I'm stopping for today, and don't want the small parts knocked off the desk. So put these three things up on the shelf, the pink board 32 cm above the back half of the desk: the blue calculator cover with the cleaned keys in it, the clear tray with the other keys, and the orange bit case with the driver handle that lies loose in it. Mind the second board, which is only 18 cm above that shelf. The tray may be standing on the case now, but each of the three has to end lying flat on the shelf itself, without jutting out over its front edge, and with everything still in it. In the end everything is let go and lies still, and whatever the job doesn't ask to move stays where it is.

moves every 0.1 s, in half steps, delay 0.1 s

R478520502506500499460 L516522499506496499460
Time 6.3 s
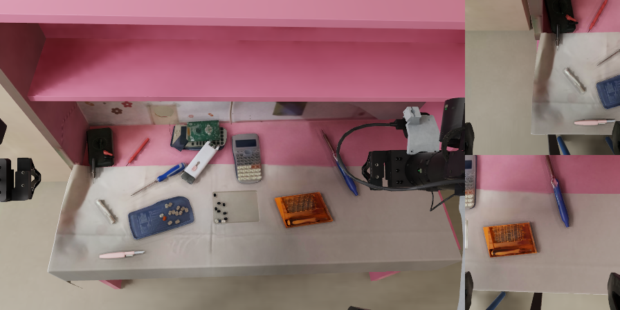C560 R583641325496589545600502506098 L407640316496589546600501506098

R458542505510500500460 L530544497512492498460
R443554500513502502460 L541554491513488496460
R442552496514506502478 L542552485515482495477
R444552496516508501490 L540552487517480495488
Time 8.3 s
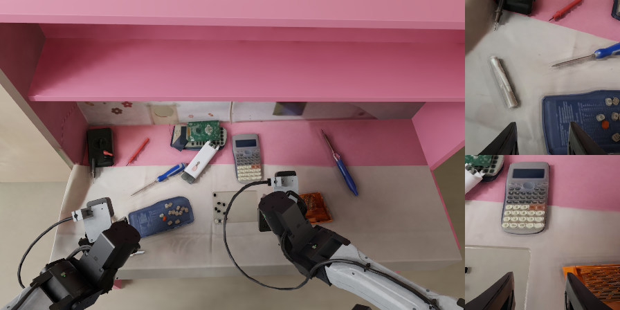C560 R533689330491563577599501511038 L444691313487565575594485529037

R492538501510510496500 L497528505512482500500
R500530500510508498500 L493522505512486500500
R502528502510506498500 L492518510510488500500
R504530499508506497500 L491522508509490503500
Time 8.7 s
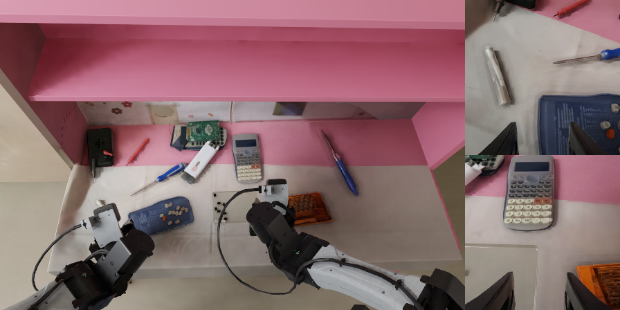C560 R530696330493560580600501509038 L445697314483561578592482535037

R506528497505506495500 L491518506507492503500
R504520499506504497500 L491514506505492503500
R504516499506504499500 L493512505504494501500
R504518499504504497500 L493512505506494501500
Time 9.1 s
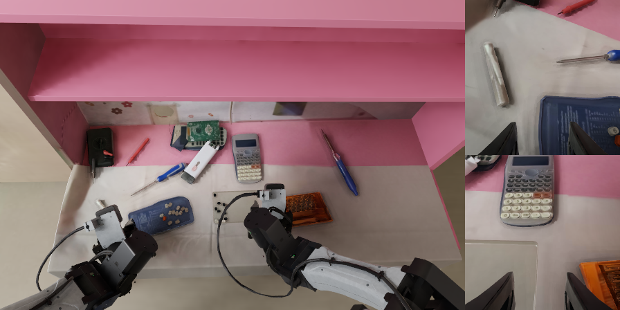C560 R530700330493558582600500508038 L445701315481559578591481537037

R504520497504504497500 L492514503505494503500
R502516500504504497500 L490512504505494503500
R504510497 L490504504505494503500
R504502499 L492500501
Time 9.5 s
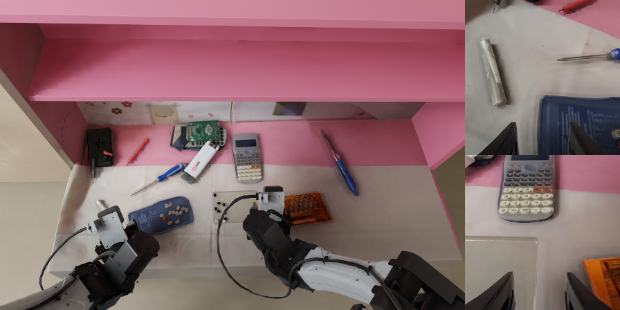C560 R530703330494557582600500508038 L445703316480558579591480537037

L492498501
L492498501
L494498501
L494498501
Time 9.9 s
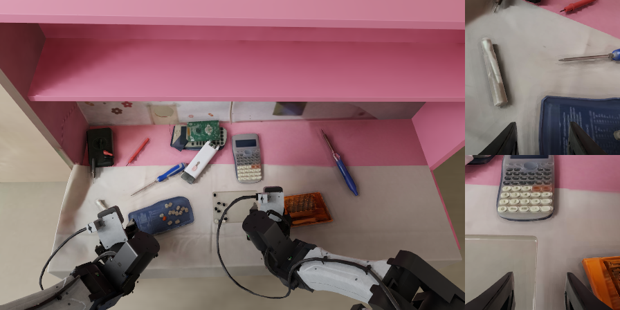C560 R530703330494557582600499507038 L445703316480558579591480538037

L494498501
L494496501
L494496501
L494498501
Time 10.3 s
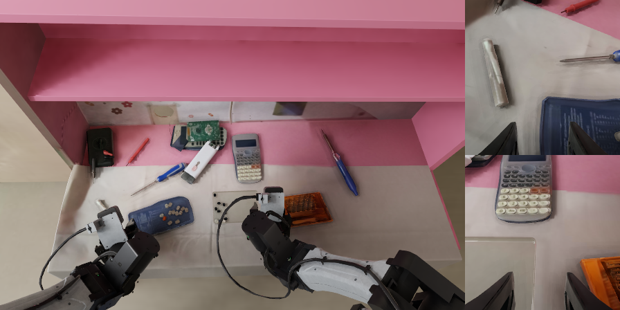C560 R530703330496556583600499506038 L444703316479558579590480538037

L496498501
L496498501
L496498501
L496498501
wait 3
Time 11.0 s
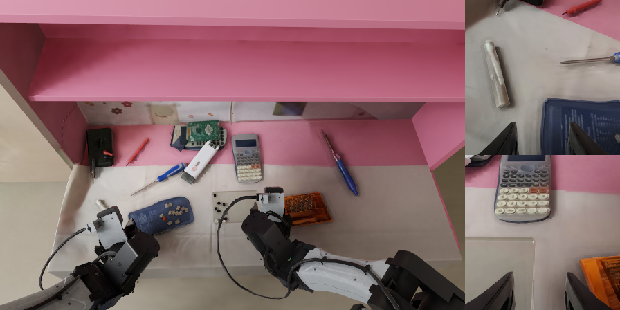C560 R530703330496556583600499506038 L444703316478557579590481539037

R496506503 L500504502
R495510505 L503508506
R493514507 L505512505
R491510508 L505510505
R492510510 L505510505
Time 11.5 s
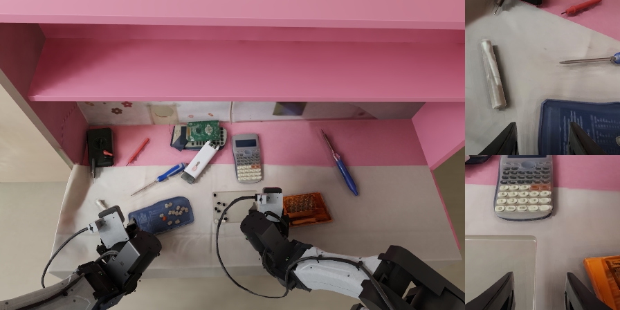C560 R530705331496556583600499506038 L445704317478557579590480539037

R490506510 L505510507
R488506512 L505512507
R490502512 L503508506
R490500510 L500510502
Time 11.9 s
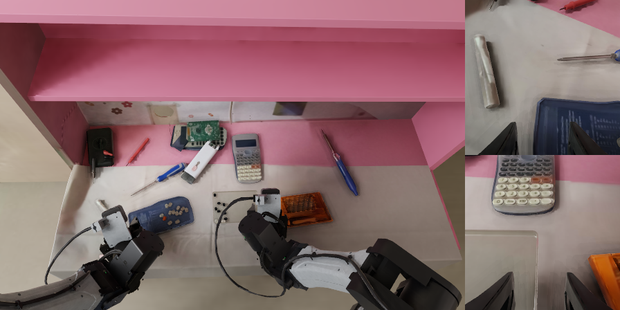C560 R529708331496557582600498506038 L446706318478556580590480539037

R490500510 L500512502
R492502510 L500518500
R493504507 L498520498
R495504507 L498518498
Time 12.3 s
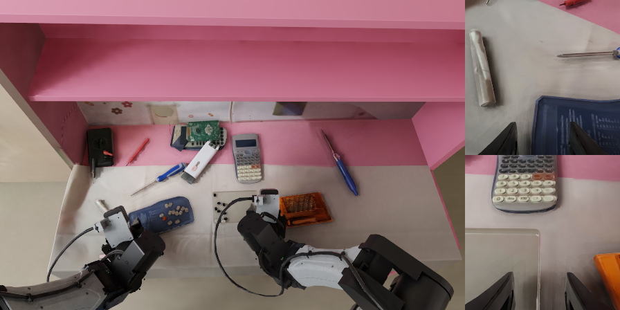C560 R529709332496556583600498506038 L446708318478556580590480539037

R497506505 L498518498
R497510505 L495518497496500503500
R498512502 L493518495
R500512502 L495518495494500503500
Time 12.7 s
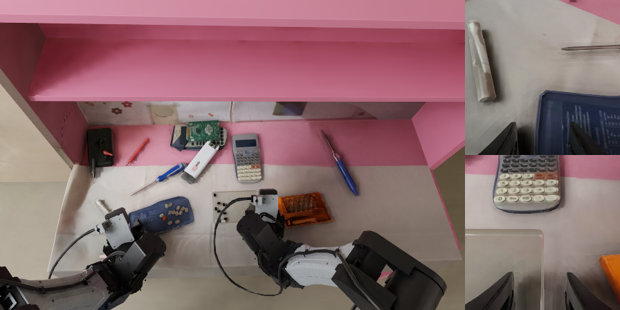C560 R528710332496556583600499506038 L446711318478556580590480539037

R502510500 L492522491493500505500
R500500500 L500500500500500500500
R500500500500500500500 L500500500
hold
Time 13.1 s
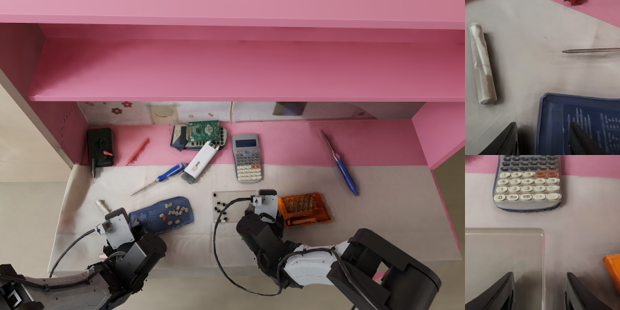C560 R528711333495555583600500506038 L446711318477555580590480539037

hold
R502504500500500498486 L497510496494502501500
R502508498498500498486 L497520494490504500500
R504508497497500496493 L494526491488504502487
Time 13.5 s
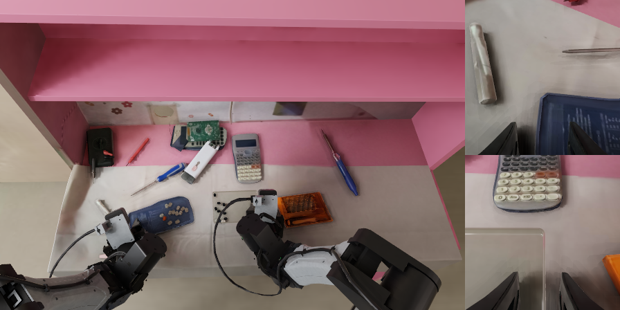C560 R528711333495555583600500506028 L446711318477555580590480540037

R506510497 L492532487487504504487
R506510497497500496481 L496530489487504504482
R506510497497500496481 L498528490488504502487
R505510495497500496493 L500526490488506500493
